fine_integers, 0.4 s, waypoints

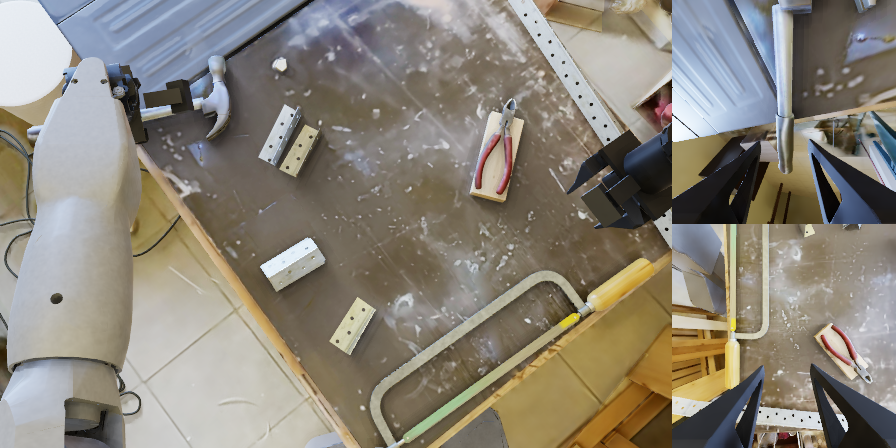R 508 -280 142, -15 40 -90, 94 33 -1, 54. L 825 308 60, 28 17 -94, -96 6 -28, 56. Camera 436 85 914, 17 -5 -98, -26 -97 0
50789,-28008,14160,-15961,-22486,-3518,5397,82485,30751,6034,-19506,20279,-1095,5646

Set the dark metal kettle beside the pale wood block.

50652,-28028,13951,-15995,-22441,-3445,5432,82996,30795,5290,-19582,20166,-1143,5656
